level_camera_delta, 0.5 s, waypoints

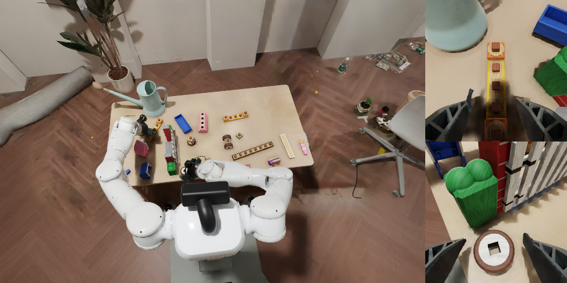R -175 1271 484, -64 71 29, 42 1 91, 71. L -399 1242 730, 22 86 45, 90 0 -43, 51. Camera 1304, -2 89 46, 100 2 0

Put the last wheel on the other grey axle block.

R500516501500500500501 L500500500500500500501
